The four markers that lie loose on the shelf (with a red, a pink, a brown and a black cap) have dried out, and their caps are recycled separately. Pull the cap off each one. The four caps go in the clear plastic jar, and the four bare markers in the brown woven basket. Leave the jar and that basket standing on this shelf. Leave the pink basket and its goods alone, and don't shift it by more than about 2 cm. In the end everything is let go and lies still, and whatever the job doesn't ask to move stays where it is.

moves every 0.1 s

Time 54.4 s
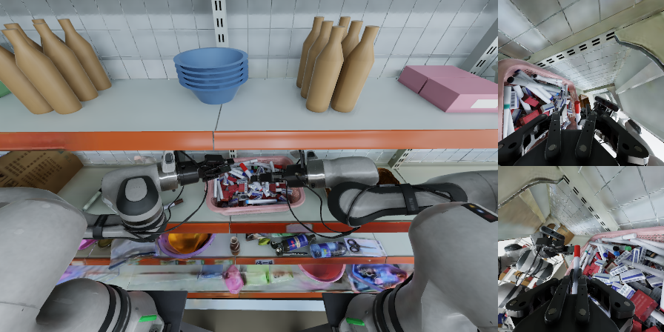C545 R502622353408532520538572559014e651567287 L485614362589520542531407480047e344569277

R497486514502505508490 L501491500504499497500
R498486513503505507490 L500492500504499497500
R498486513503505507490e500515499 L500493499504499497500
R498486513503505507490 L501494499503499497500
R498488510502503506490 L501495499502499498500
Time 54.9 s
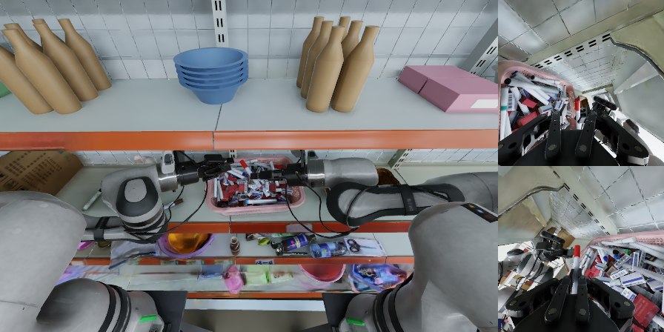C545 R502620355407529523537573558014e651568288 L485612362588518543529407477047e344572275

R498492507502502504490 L501497500
R499495505502501503490e500507499
R500497502
hold
R501499497
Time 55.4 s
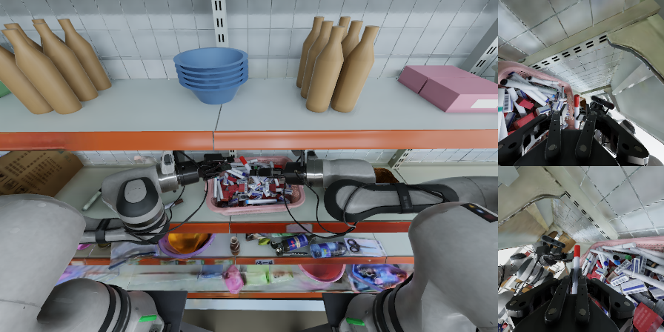C545 R501619357407525525536573559014e650572287 L486611362588516544528407477047e344574274

R501498496
R501498497
R502498498
R502499499
hold
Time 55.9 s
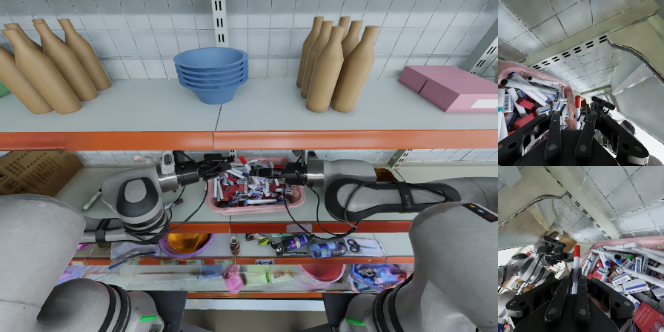C545 R501618356406524525535573559014e651572287 L486611362588516544528407477047e344574274

hold
hold
hold
hold
hold
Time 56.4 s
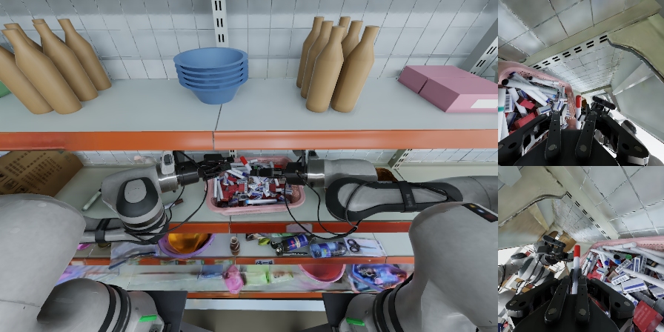C545 R502618356407525525536573559014e651571287 L485612362588516544529407477047e344573275

hold
hold
hold
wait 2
L507499504
L513500507
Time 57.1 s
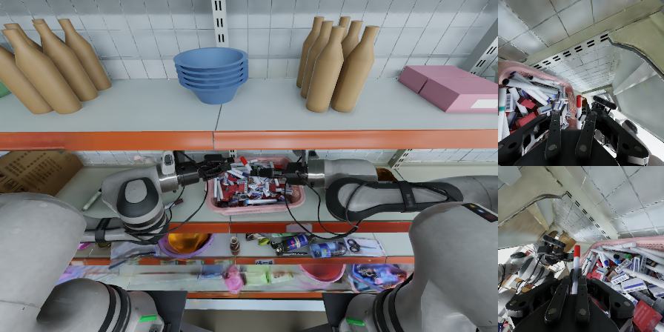C545 R502618356407525525536573559014e651570287 L486612362588517544529407477047e345573277

L522501510
L527501513
L527500514
L524500514
L518500512
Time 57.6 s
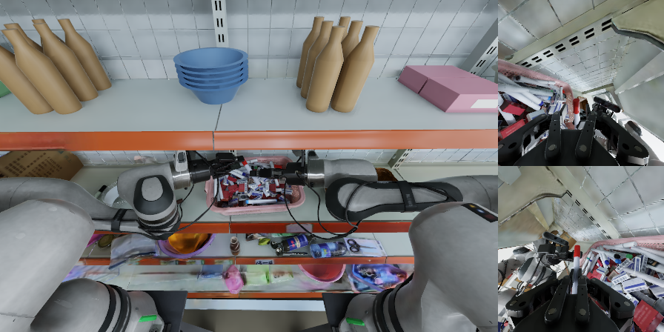C545 R502618356407526525536573559014e651570287 L495613365589518543531408475047e349572290

L512500511499499497500
L506500508499499497500
L502499507498498497500e502510502
L501498505498498497500e501509500
L501497504499499497500
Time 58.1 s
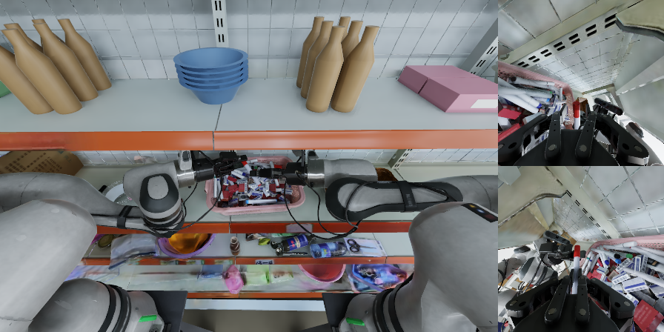C545 R501618356407526525536573559014e651570287 L497614366588518543531408476047e351573294

L502498503499499497500
L502498503499499497500
L502498503499499497500
L502498503
L501499502
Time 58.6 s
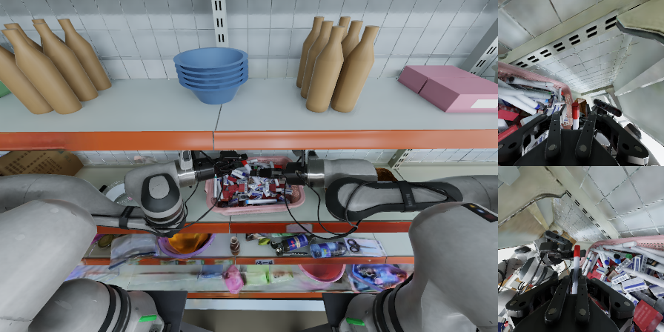C545 R502618356407526525536573559014e651570287 L497613367588516544529407477047e351574294

hold
hold
hold
L498501499
L498501498
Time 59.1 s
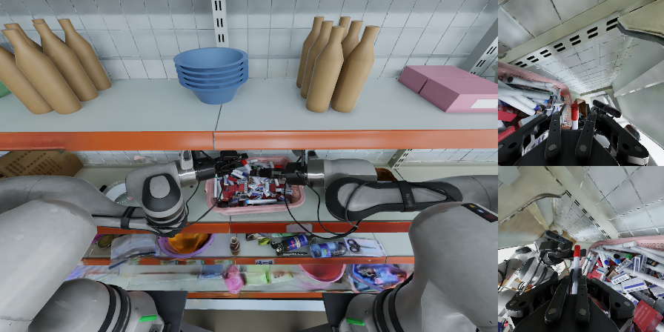C545 R502618356407526525536573559014e651570287 L497613368588516544528407478047e351576294

L499501498
L499500498
L499500498
L499500498
L499500498
L500500498
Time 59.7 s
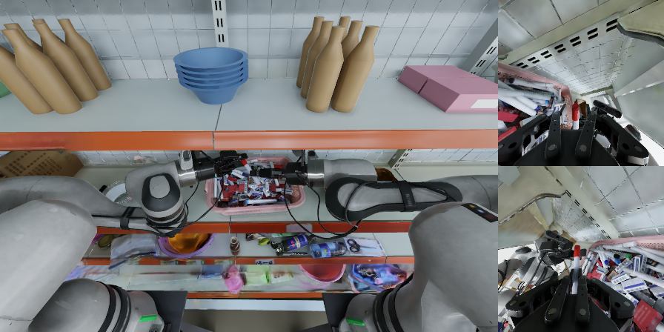C545 R502618356407526525536573559014e651570287 L497613368588516544528407477047e351576293

L500500497
L500500497
L500500498
hold
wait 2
L500501499500501501460
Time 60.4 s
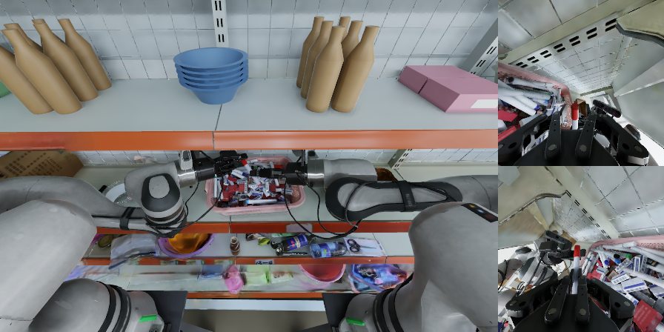C545 R502618356407526525536573559013e651570287 L497613367588516544528407477047e351576293

L500501499500501501460
L500501500500501501460
L500501500500500501466
L500500500500500500475
L501499500500500500484
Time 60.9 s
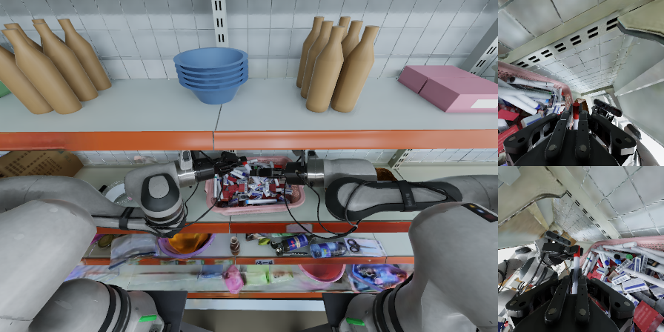C545 R501618356407526525536573559013e651571287 L497613367588516544529407477016e351575293

L501499500500500500485
L501499500500500500485
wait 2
R502502497 L499497503
R505503493 L496495507
R508505489 L493494511
R511507485 L491492515
R513510482 L488492518
R514512479 L485491522
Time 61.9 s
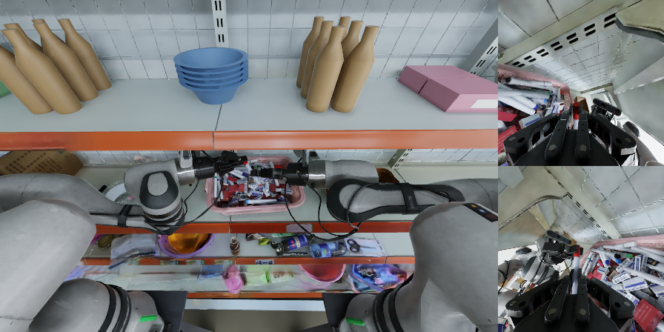C545 R502617355406524526535573558013e651572285 L498612367590517540528407476016e351574293

R514513480 L482491524500496499490
R513514480 L480491527500495499490
R512514482501499497490e507495482 L479492528500494499490
R509510485501499497490 L485494519499496498490
R511504490504499497490 L486502510499498501490
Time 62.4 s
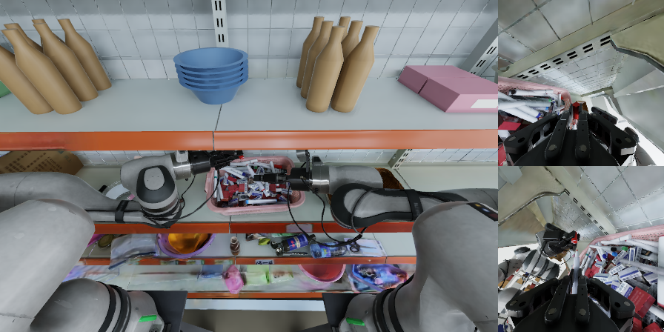C545 R505621352407525526535574557013e653573280 L493610372589516543529408475016e349572290

R515502494506499495490 L483506506500499502490e495493490
R526501499509499492490 L469512505502499506490
R535500503512499490490 L456518503504500510490
R548498508517499486490 L438525501505499515490
R556497510520500484490 L426527499507499518490
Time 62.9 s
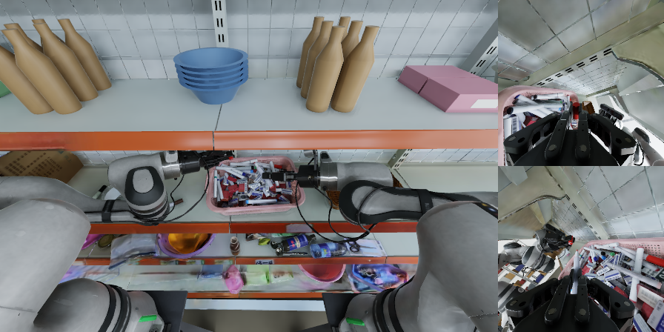C545 R514621357409529530542563565013e655571271 L481613374587522545537412471016e346568280

R563497510522500483490 L417528495508499520490
R565498508523499482490 L415528491510500521490
R566498505524499482490 L415527486510500522490
R565498504524499482490e499486433 L416525484511500521490
R565501500524499482490e495488434 L418522482511500521490
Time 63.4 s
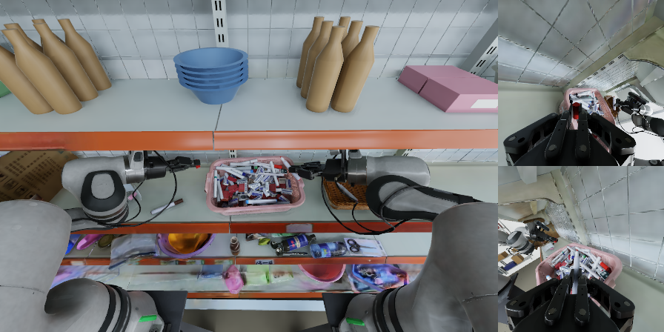C545 R540621364417538541554533577013e657568249 L449623372578538549559429462016e343558253

R565504498524498481490 L419519481511500521490e512482428
R566507494523497480490 L419516480510500522490
R567508492522497480490 L420513479510500523490
R569506491522497479490 L420510477509500525490
R570504491522497479490e478495440 L419507475509500526490
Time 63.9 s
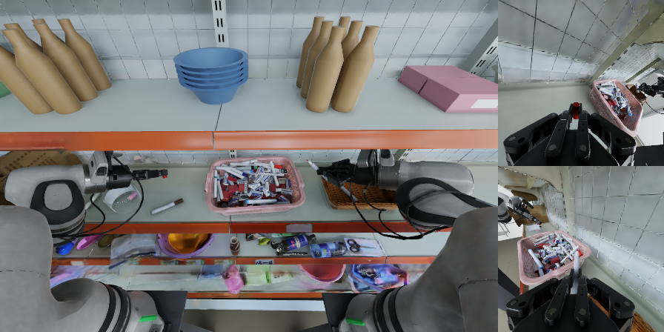C545 R568625364428545552558497582013e652567226 L417628366565551556576453455016e349551227

R570502491522496478490e476494446 L420504474507500527490e531476447
R570501491521495478490 L421502474506500528490e532476453
R564501491518494479490 L429500477504501526490
R558501492515494481490 L436500479503501525490
R546500494512494484490e489490482 L447501484502501521490
